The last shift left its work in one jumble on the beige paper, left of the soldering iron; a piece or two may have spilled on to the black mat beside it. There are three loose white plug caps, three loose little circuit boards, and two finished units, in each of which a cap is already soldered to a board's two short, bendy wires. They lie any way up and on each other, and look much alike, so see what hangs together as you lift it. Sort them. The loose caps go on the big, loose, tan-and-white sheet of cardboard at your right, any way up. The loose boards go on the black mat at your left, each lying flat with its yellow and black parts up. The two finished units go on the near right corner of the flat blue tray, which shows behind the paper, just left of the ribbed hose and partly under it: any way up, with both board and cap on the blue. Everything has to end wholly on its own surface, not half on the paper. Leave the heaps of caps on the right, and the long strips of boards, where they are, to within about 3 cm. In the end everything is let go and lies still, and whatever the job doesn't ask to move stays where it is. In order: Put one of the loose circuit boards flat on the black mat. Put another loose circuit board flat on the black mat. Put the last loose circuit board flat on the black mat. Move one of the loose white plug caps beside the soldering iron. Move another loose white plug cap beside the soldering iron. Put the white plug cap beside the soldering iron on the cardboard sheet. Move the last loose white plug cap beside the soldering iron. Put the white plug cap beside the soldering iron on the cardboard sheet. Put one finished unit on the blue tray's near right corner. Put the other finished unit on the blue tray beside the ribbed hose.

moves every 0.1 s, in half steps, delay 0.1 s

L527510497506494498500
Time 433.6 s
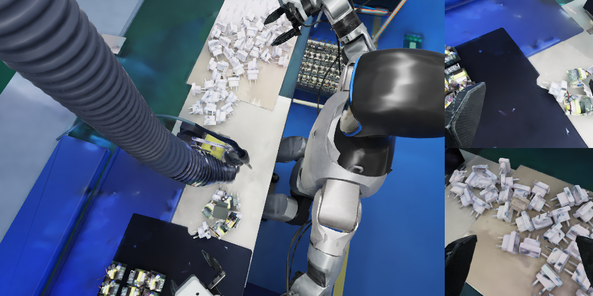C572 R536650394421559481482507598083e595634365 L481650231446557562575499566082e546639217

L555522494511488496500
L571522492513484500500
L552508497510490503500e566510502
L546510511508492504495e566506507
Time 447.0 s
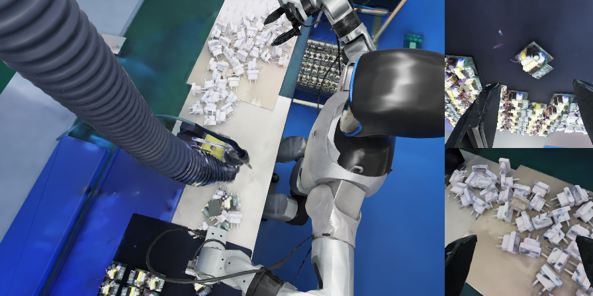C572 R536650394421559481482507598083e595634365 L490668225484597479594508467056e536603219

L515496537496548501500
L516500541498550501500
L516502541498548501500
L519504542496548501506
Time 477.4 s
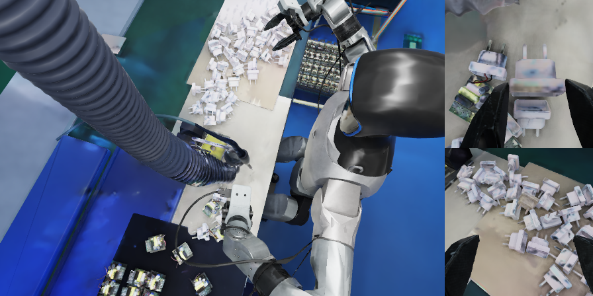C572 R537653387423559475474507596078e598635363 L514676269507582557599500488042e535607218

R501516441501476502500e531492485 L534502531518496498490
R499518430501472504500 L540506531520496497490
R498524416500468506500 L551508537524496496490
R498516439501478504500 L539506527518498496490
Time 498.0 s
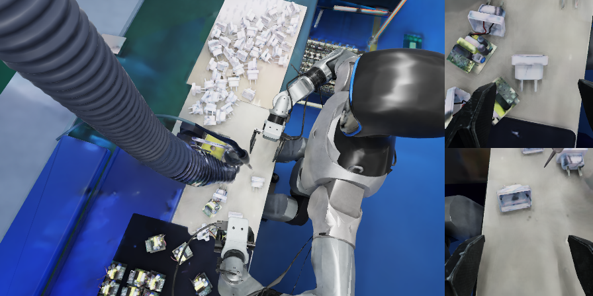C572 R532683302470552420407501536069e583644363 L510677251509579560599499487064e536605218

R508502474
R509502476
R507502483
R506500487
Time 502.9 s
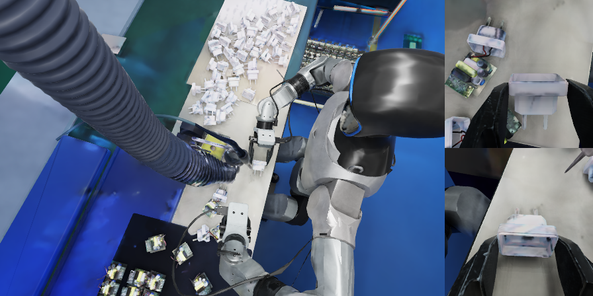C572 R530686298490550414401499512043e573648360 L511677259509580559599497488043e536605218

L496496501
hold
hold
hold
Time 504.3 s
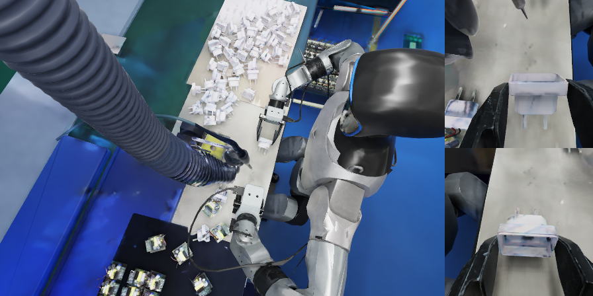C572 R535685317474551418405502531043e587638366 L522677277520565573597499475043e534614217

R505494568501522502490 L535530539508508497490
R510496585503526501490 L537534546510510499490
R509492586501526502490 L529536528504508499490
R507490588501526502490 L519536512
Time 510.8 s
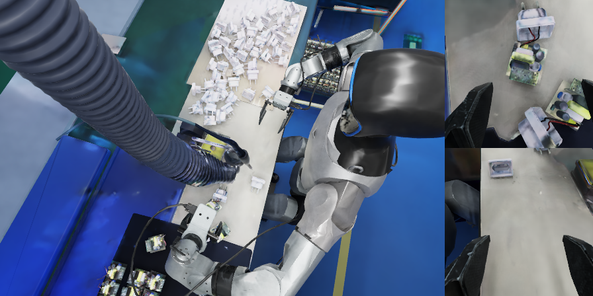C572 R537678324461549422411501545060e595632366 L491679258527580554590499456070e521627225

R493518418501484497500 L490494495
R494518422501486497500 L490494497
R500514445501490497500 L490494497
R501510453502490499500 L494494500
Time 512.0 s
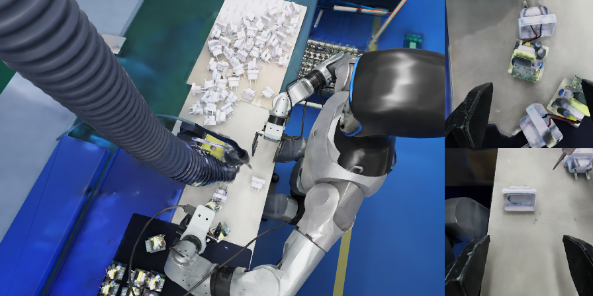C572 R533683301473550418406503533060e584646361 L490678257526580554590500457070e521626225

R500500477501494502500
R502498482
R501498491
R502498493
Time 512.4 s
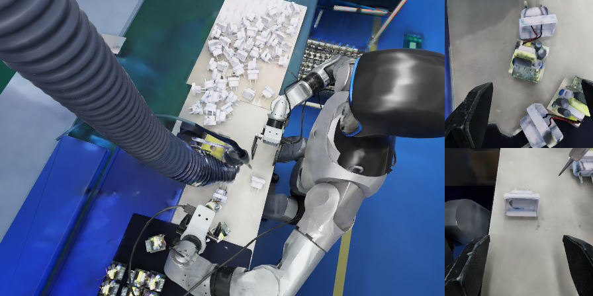C572 R532683299474550417405503531060e583647360 L490678257526580554590500457070e521625225

R502496493
R502496493
R502496493
R502496493
R500496494
hold
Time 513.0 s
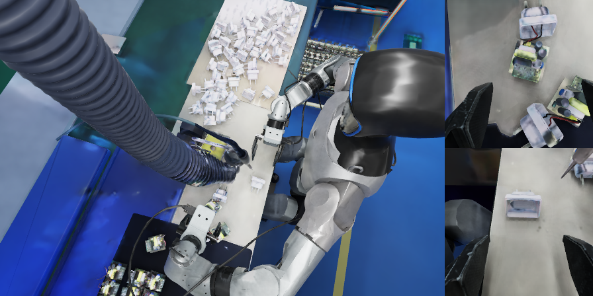C572 R533683298475550417405502530060e582647360 L490678257526580554590500457070e521625225

hold
hold
hold
R493514475501502502500 L503524514
R486526448502506506500 L508548529
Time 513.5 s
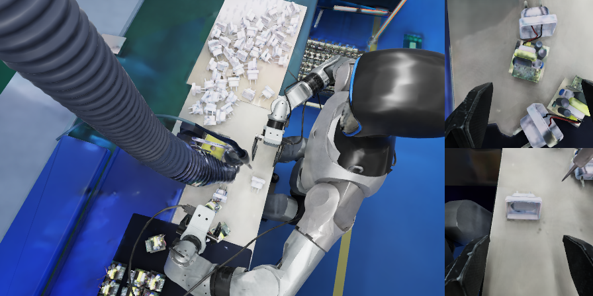C572 R532683297474550417405501530060e582648359 L490679258526579555590501457070e521626226

R489526455504506505500 L509546525
R494532464 L514546521
R489534463 L514546523
R489534462 L519546523
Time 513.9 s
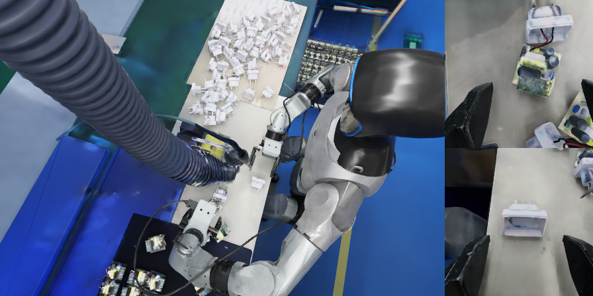C572 R529687288471550418406498533060e579653354 L491686263525579556591501458070e520629227

R493530468 L515538518
R498518482 L510524511
R500510494 L508514506
R502504499499498498460 L506508500497500499460
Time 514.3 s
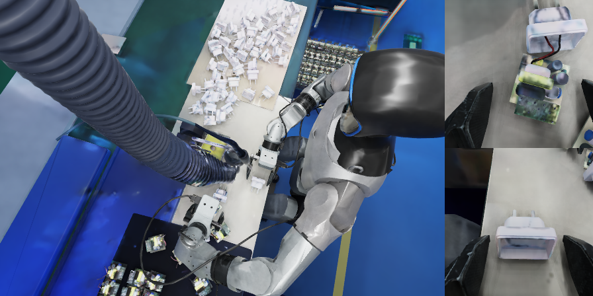C572 R528690284471551419406499533060e576656350 L492690265525580555591501458070e520631228

R502504499500498500460 L506506500497502499460
R502502499500498500460 L506506498497502499460
R502500499500500500460 L506506498497502499461
R504500499499500498460 L506506498497500499461
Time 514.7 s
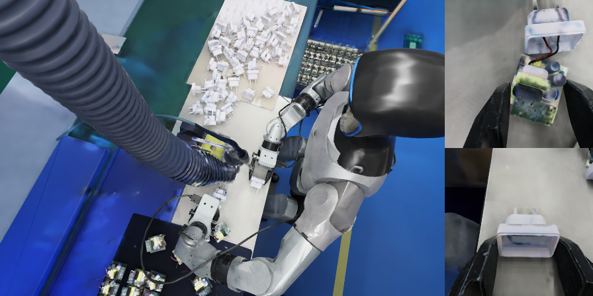C572 R528691285471551419406498533043e576655350 L492690265524580556591501458040e520631228

R501500497499500498460 L506506498499500498461
R510488516 L505486496
R515478537 L502466495
R521472554 L498444488
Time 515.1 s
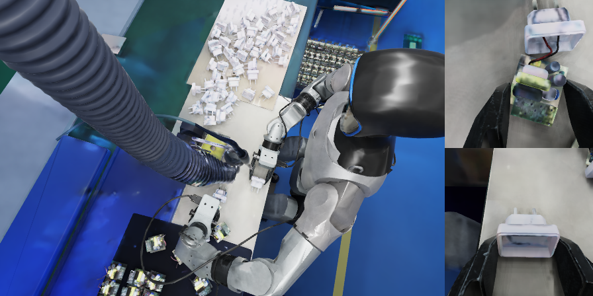C572 R529690287472552419405498532043e578654352 L493689264525581553591500458040e520629227

R519474555 L489432493
R516478547 L485434494
R507480527494500502490 L490456501
R500486513 L489460499
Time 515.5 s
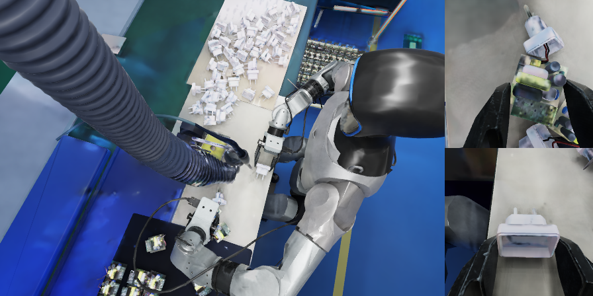C572 R533687296472552419405499532043e582650358 L492680261526581553591499458040e521625225

R498492501 L491462499
R498496501 L489460498
L490466501
L490470501
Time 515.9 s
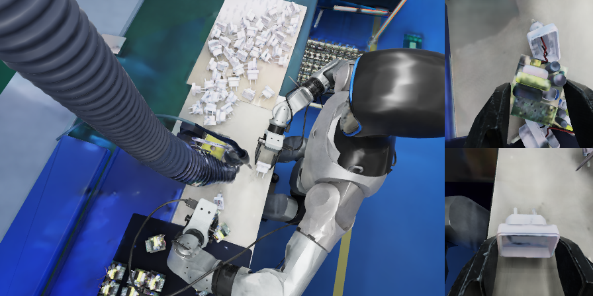C572 R533686296472551419405498532043e583649358 L491676260526581553591499458040e522623224

L492472501
L492472501
L490472501
L491474503
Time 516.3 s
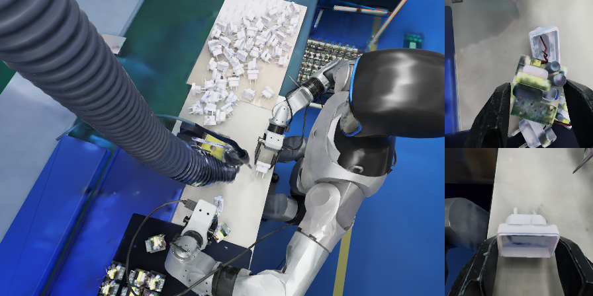C572 R532686296471550419405499533043e583649358 L491673259526580553591499458040e522621224

L491480503
L492484503
L493486505
L492488507
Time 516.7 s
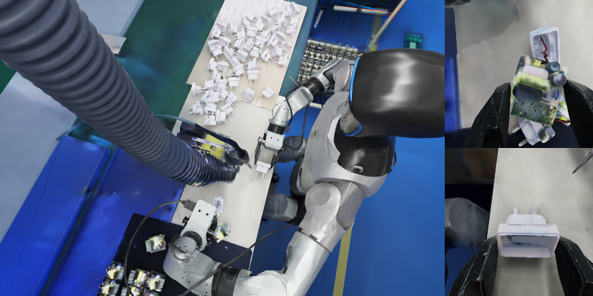C572 R532686296471550419406499533043e583649358 L491672259526580553591498458040e522621224

L492488507
L492488507
L495490504
L496494501
hold
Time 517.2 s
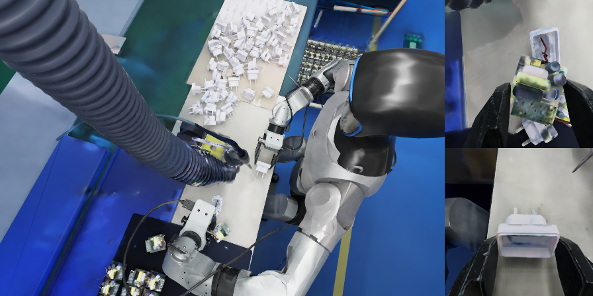C572 R532686296471551419406499533043e583649358 L490671260525580555591500458040e522621224

hold
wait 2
R506492530500510500490 L487498498502492499490
R511484557500520500490 L473494497504482501490
R514474576499526503490 L462494494508476499490
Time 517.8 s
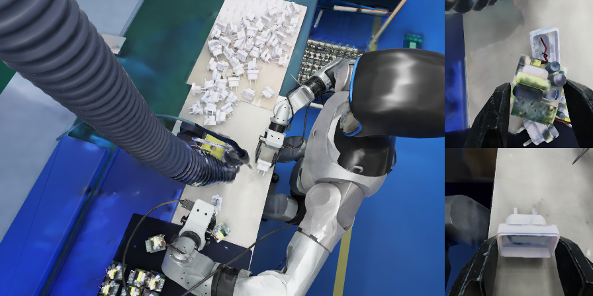C572 R535687301469553421407501537043e586646360 L488670260523579557592501461040e522621224

R500472549498518505490 L473496495506480500490
R498472549498520505490 L471496495506480500490
R501472559498524505490 L468494494506478500490
R510474577499528503490 L461496492508472499490
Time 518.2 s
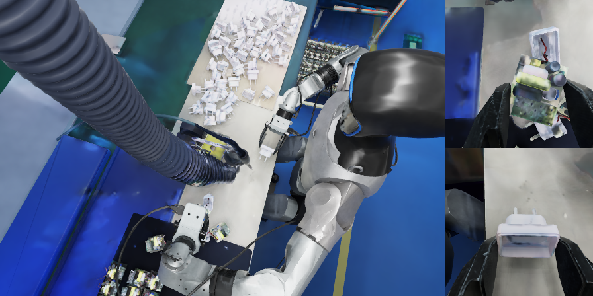C572 R537683312459552426413501550043e594638363 L483669259516577562596502472040e521622225

R497474554498520507490 L473496495506480498490
R499478558500520506490 L472498499506480498490
R503480569499524504490 L469500502506478500490
R510482583500528500490 L463500502508474499490
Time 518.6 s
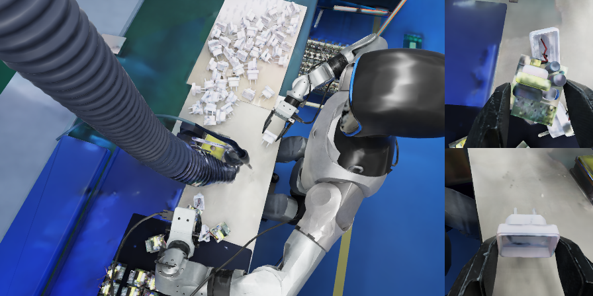C572 R540680322449552431420501560043e600630364 L478669259508574567599503485040e520623226

R499482559499520504490 L473498501506480500490
R498484562502522506490e523478492 L472502505506480498490
R504490573501524504490e525480487 L470502510506478500490
R511492587502530499490 L463504515506472500490
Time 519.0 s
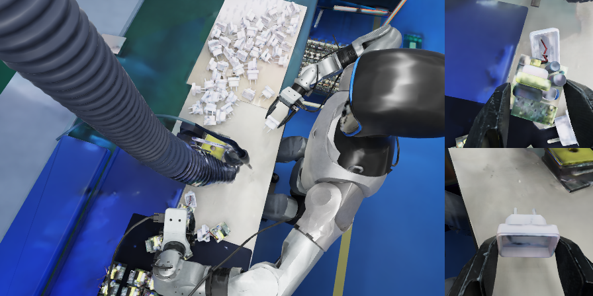C572 R541678333439551439430501571043e604624364 L473669260500571570600503497040e519624227

R502490567503520503490 L474504511504480501490
R504494566503520501490 L474506517506480498490
R509498575503524501490 L473508526508480499490
R516504590502530499490 L467510533508476499490
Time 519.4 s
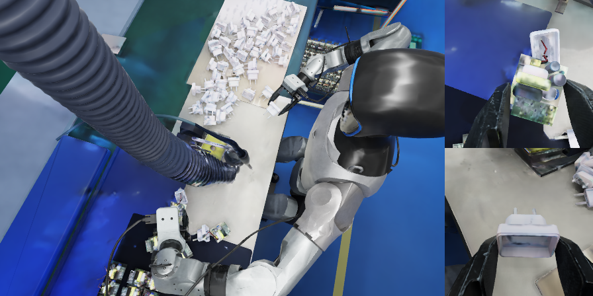C572 R543677345432551448440501580043e607621362 L468670262490569572599503511040e518625228

R509500569503522501490 L476508523506482500490
R509504569503522501490 L478510529506482498490
R514508576502526499490 L474512534506478500490
R519512591501532497490 L471516544508476499490
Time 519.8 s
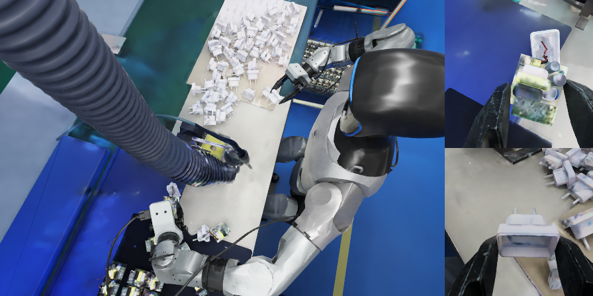C572 R545677355426551456449501586043e608621361 L464671266482566573597502522040e517626229

R513508569502524499490 L477510531506482500490
R514508571502524499490e505518490 L476514529506482498490
R515510580502526499490 L472518535506480500490
R519512591503530497490 L471520544506478500490
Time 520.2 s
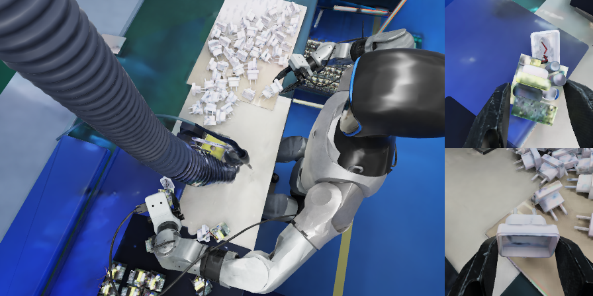C572 R547679367420550468464501593043e609624360 L459674274473563573594500535040e516629232

R518512570502522495490 L476514527504482501490
R508520554501518497490 L483522519503488501490
R501526546501516497490 L489528517503494501490
R502532542501516497490 L493532517
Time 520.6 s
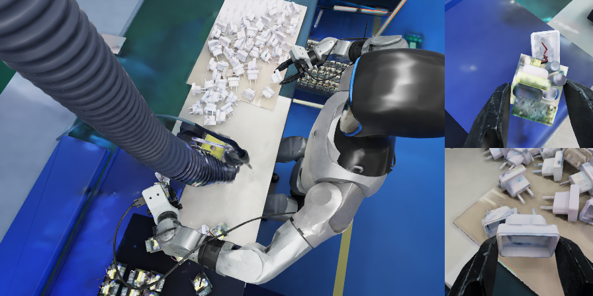C572 R547681377416550477474501596043e608628359 L456678278466561572590499543040e514632235

R505530534501514496490 L495530510498498501490
R509522525501510496490 L498524505
R507520514502504493490 L501524502
R507520508502502495490 L503524503
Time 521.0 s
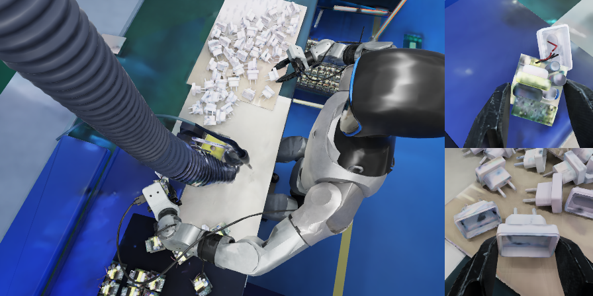C572 R547685380415550481479502598043e605633359 L454680280464559572589499546040e514634238

R505522507 L506528506
R506520506 L509534507495502498490
R505518507 L511536507495504498490
R505518507 L511534507495504498490
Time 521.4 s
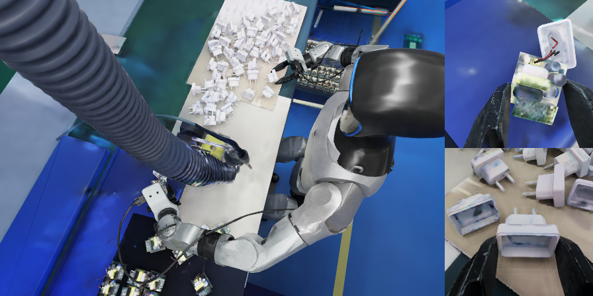C572 R547688380416550481479502598043e604635359 L454684280463559572588499547039e513636239

R506514506 L507522502496504499490
R508510506 L504514501
R508506506 L507510502496504499490
R506504506 L507510502496504499490
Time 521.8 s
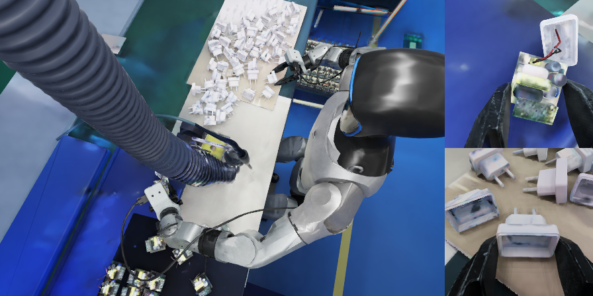C572 R547689380416550481479502598043e604636359 L454685280463559572588499547039e513637241

R506504506 L507508502496504499490
R506504506 L505508502496504499490
R504502505 L505506502
R501500504 L503504501
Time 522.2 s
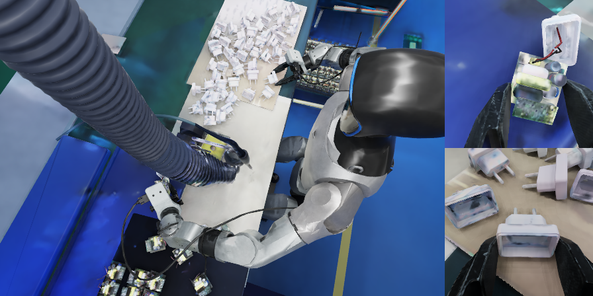C572 R547690380416551481479502598043e604636359 L454686280464560571589499546039e513637241

hold
R499498504
hold
hold
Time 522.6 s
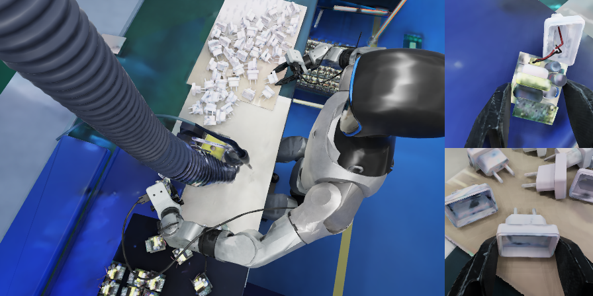C572 R547690381416552482480501598043e604636359 L455687280465561571589499545039e513637241

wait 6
R500500500500500500515 L500500500500500500516
R500500500500500500515 L500500500500500500516
R500500500500500500512 L500500500500500500513
hold
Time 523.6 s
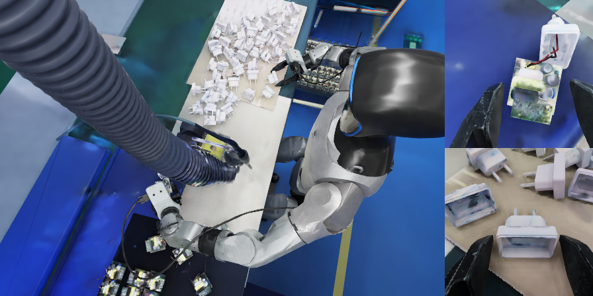C572 R547690381416552482479501598055e604636359 L455686281464560571589500545052e513637241

hold
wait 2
R520478504 L512470479498500501500
R541456507 L524442458
R546434511 L535438448491506510500
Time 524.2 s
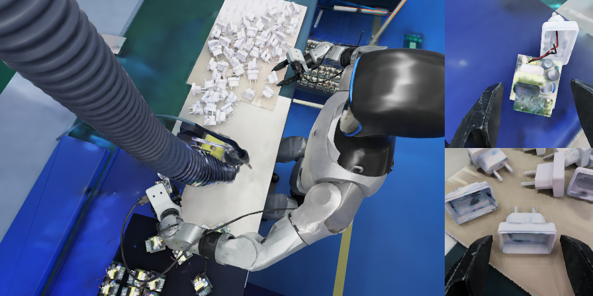C572 R550688381417553482479501598056e605634359 L455684277464562570589501545053e514635238

R534424514 L540450469488514519500
R519438512 L533470491489514518500
R515434512500502506500 L527476493488516521500
R517426513 L523480486485514524500
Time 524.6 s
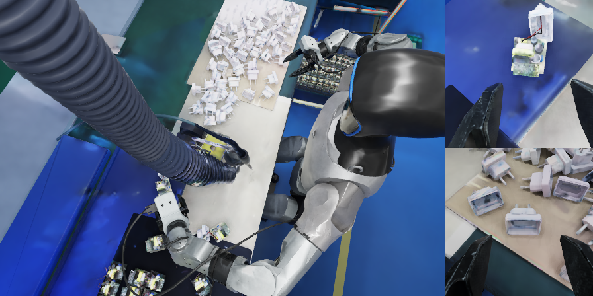C572 R557676383417553482479501598056e610623359 L462677270463564567592513538053e521627226

R515428514 L520484478483512523500
R503456509 L527484480479516526500
R498478507 L531484474476520529500
R501494504 L539484472473524531500
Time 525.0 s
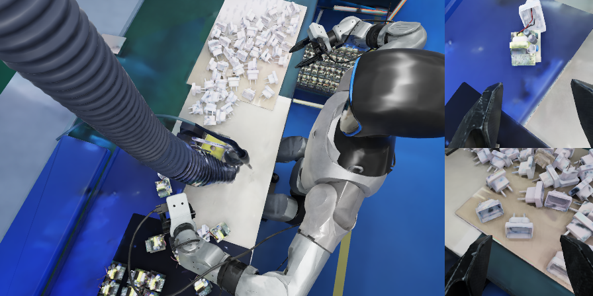C572 R559668385417552481479501598056e612617359 L466675266459567562591529529053e525623222

R505498502 L540486474472524529500
R505500502 L540488475469526526500
R505500502 L543492477467528522500
R503500503 L544496481465530516500
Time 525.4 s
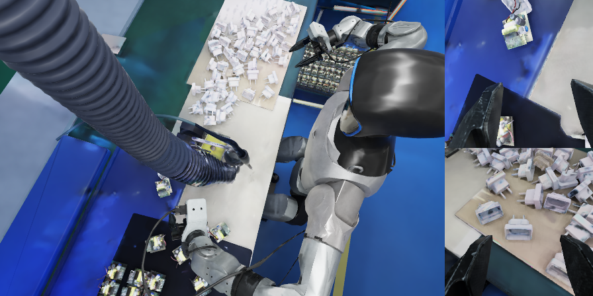C572 R559667385416552482479501598056e612617359 L472672260457571556588547509053e530615219

L545498478464528512500
L544502481462528507500
L546506480461528505500
L544508481460528501505
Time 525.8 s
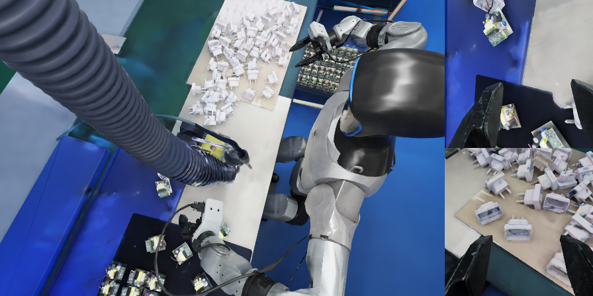C572 R559667385416551482479501598056e612617359 L480671257461580546583552480053e534608218

L545508482461528499505
L543510483460528495505
L539508484460528495500
L537508485458526495500
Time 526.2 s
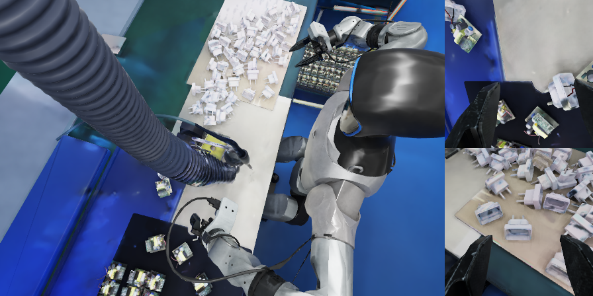C572 R559667385416551482479501598056e612617359 L488673255471589534578543454059e535605218

L539508484458526495500
L537508485458526495500
L536506483458526494500
L523504488472516497500
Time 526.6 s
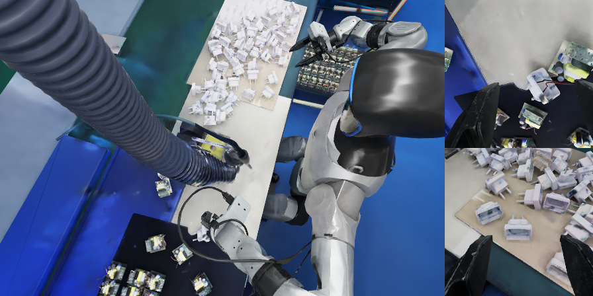C572 R559667385416551482479501598056e612617359 L496674253479597516570526434059e535605218

L520504491476514498505
L521504488476514498505
L522506490475516496500
L514502493482510498500
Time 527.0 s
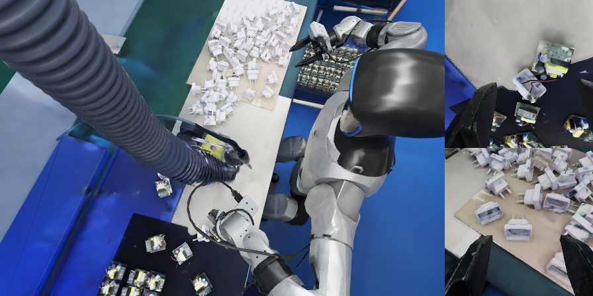C572 R559667385416551482480501598056e612617359 L499675252482598504564514424063e534606218

L511502494485508499500
L512502492485508499500
L516504492482512498500
L516504492482512498500
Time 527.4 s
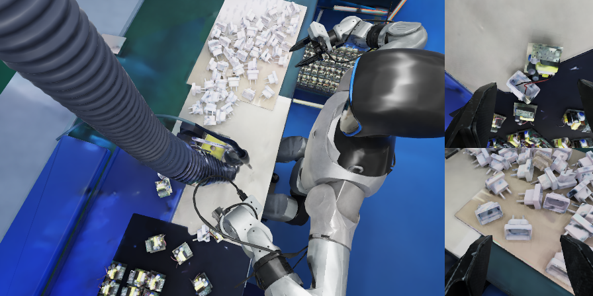C572 R559667385416551482480501598056e612617359 L501675251484599498560508420063e533608218

L515504495485510499500
L511504494489506499500
L506504494494502500500
L504504494
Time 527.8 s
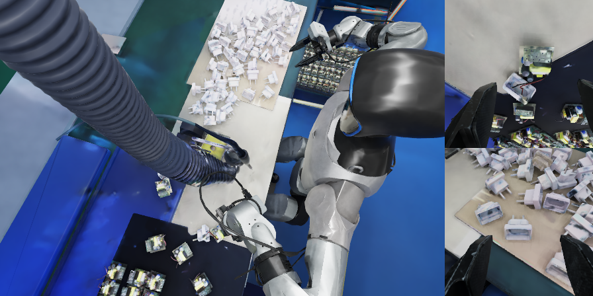C572 R559667385416551482480501598056e612617359 L503675251483598491555502417063e532610218

L503504497
L505504496
L503504497
L503502497
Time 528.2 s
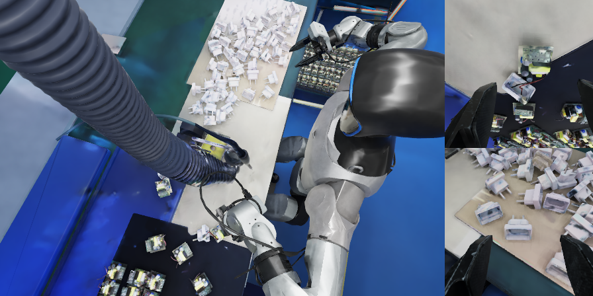C572 R559667385416551482480501598056e612617359 L503675251484598491555501417063e532610218

hold
hold
hold
hold
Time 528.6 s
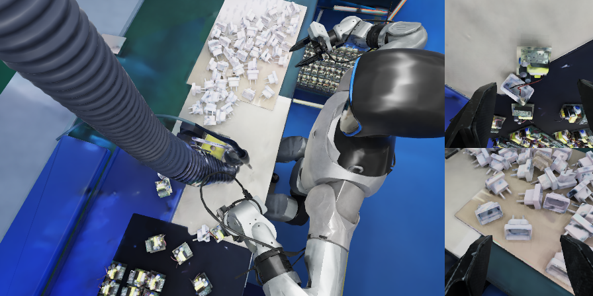C572 R559667385416551482480501598056e612617359 L503675251484598491555501417063e532611218

hold
L487524488499500498500
L475550477499502496500
L475548477
L481548483
L487552488
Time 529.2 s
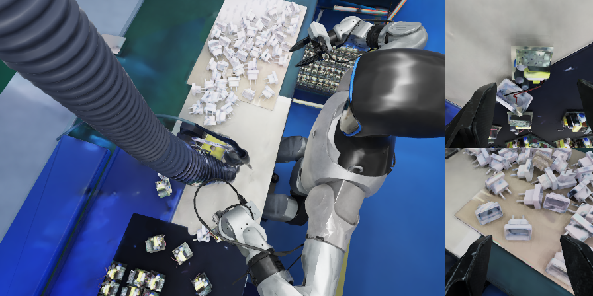C572 R559667385416551482480501598056e612617359 L500683247486598490555499417063e531615218

L489552491
L489544491
L492524496
L497512497
